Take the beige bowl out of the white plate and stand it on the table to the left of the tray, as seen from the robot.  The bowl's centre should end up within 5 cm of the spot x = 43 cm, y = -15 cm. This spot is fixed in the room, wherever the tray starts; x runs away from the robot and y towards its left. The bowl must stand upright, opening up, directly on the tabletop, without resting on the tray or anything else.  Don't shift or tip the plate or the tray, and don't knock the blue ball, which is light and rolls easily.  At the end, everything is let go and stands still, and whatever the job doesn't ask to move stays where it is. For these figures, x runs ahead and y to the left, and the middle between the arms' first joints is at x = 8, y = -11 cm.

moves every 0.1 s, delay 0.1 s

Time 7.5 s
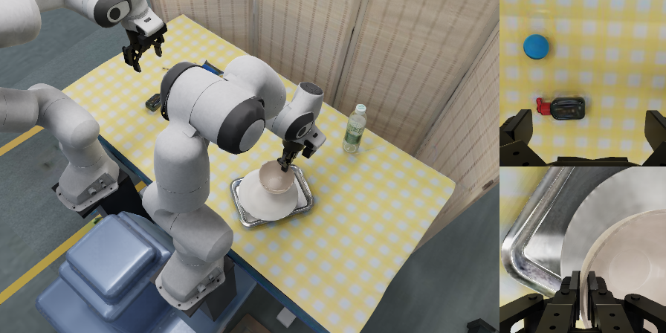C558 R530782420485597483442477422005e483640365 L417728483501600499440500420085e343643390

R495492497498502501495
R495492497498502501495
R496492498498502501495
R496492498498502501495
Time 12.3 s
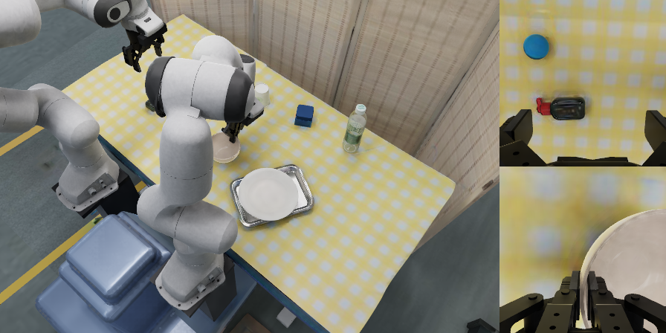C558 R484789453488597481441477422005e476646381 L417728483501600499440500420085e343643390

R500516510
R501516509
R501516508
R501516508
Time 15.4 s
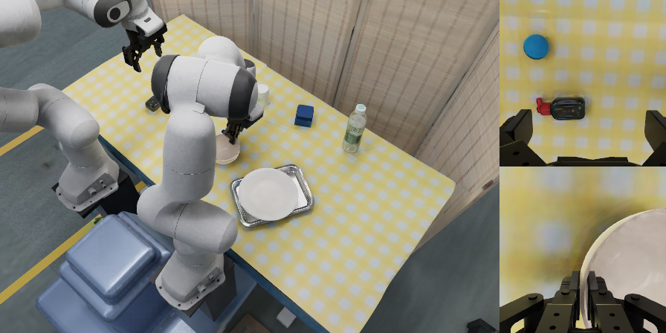C558 R484794455487598483441478423005e478648385 L417728483501600499440500420085e343643390

R500502501
R500504501
R500505501
R500506501
R500508501
R500509501
R500500500
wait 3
R500500500500500500527
R500500500500500500527
R500500500500500500525
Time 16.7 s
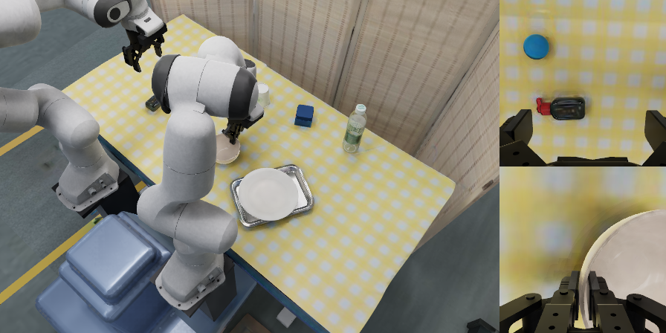C558 R484794455487598483440478423016e478648385 L417728483501600499440500420085e343643390

R499500500500500500517
R499500500500500500509
hold
hold
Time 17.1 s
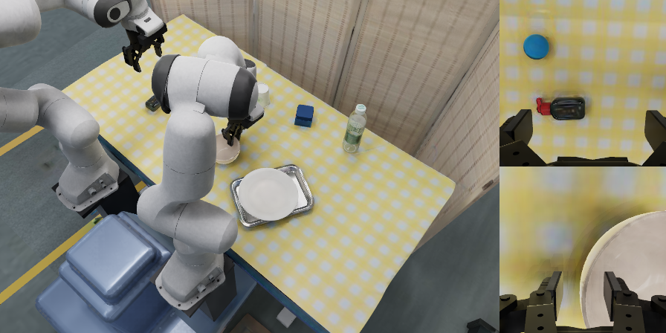C558 R484794455487598483440478423033e478648385 L417728483501600499440500420085e343643390

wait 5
R502488502500500500507
R503476504500500500507
R506457506500500500529
R507440505499499500524
R508434504499499500540
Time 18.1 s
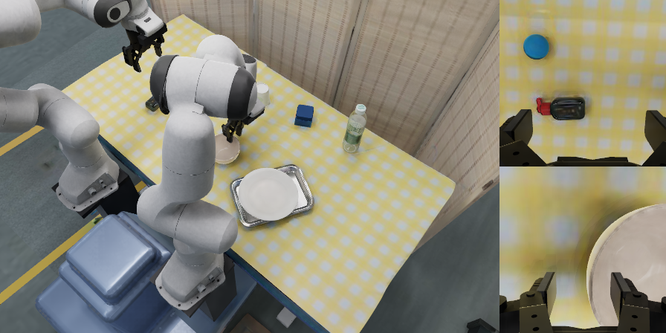C558 R485788459487598484440479423051e477646382 L417728483501600499440500420085e343643390

R508434502499499500534
R506454497498499501526
R503474493498499501518
R502489491498499501509
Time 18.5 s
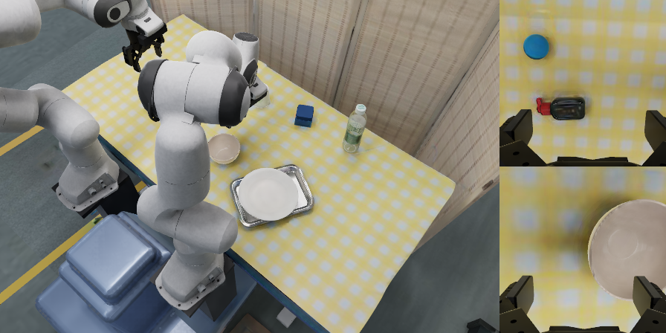C558 R486772462488598485439481423084e474643376 L417728483501600499440500420085e343643390

R501497490497498501500
R501498490497498501500
R501498491498498501500
R502498491
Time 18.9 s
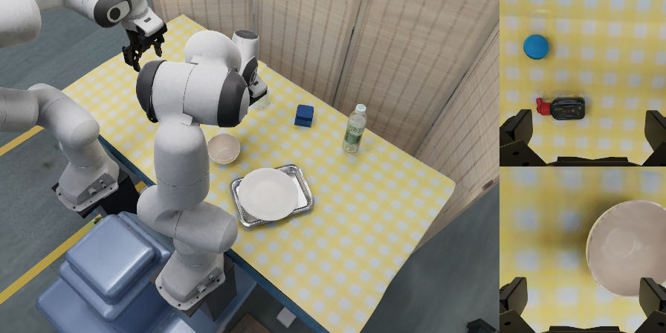C558 R486772461488598484439480423085e474642375 L417728483501600499440500420085e343643390

R502498492
R502498492
R502498492
R502498492
R502498492
R502498492
R501498494
R500498495
R499497497
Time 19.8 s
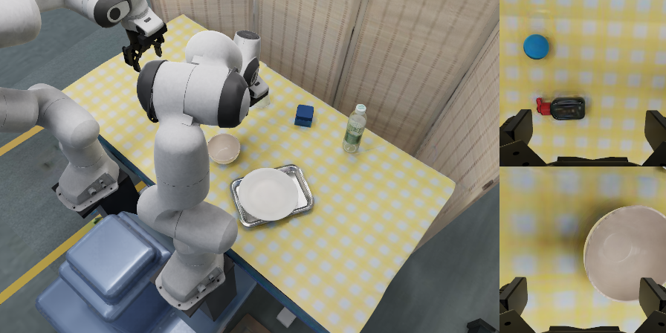C558 R487772460487598483440479423085e474642375 L417728483501600499440500420085e343643390

R498497497
R498497497
R499497497
R499497497
R499497497
R499497497
R499497497
R499497497
R499498498
R499499498
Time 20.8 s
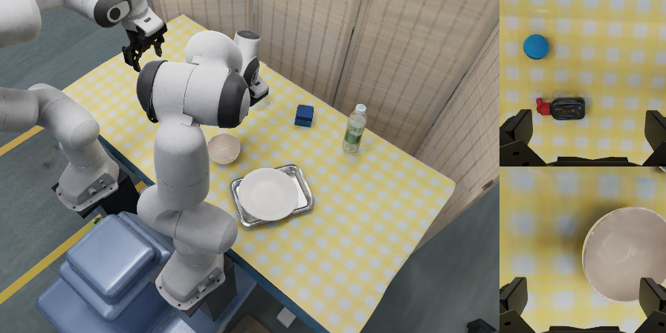C558 R487771460487598483441479422085e474642374 L417728483501600499440500420085e343643390

R499500498
hold
hold
hold
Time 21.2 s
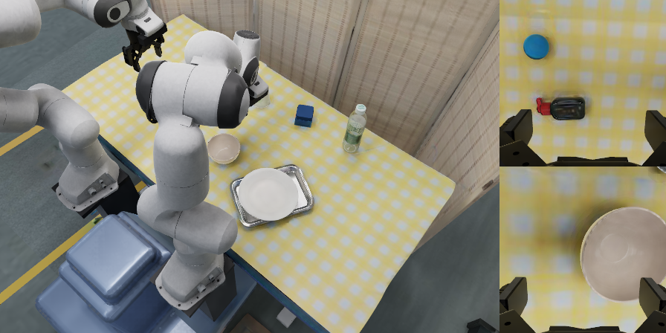C558 R487771459487598483441479422085e474642374 L417728483501600499440500420085e343643390

hold
hold
hold
hold
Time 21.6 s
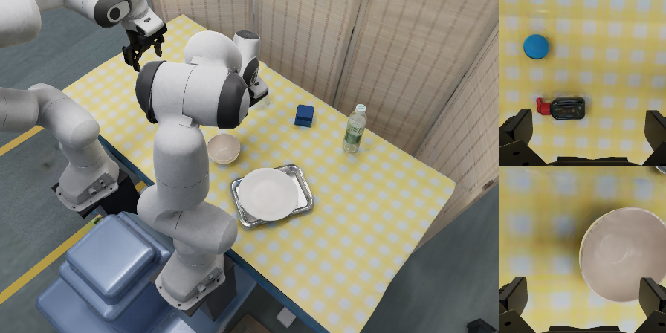C558 R487771459487598483441479422085e474642374 L417728483501600499440500420085e343643390

hold
hold
hold
hold
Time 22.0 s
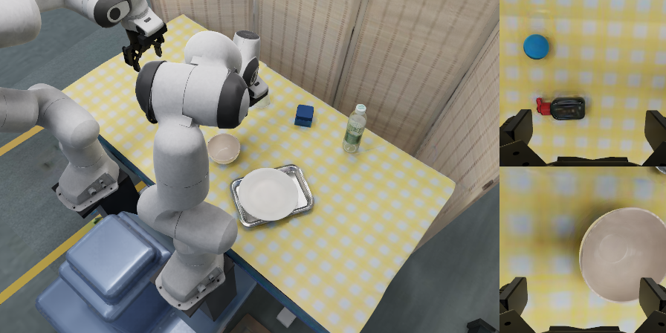C558 R487771459487598483441479422085e474642374 L417728483501600499440500420085e343643390

hold
hold
hold
hold
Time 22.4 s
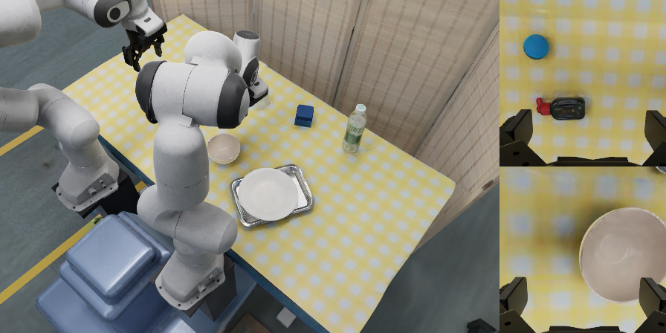C558 R487771459487598483441479422085e474642374 L417728483501600499440500420085e343643390

done
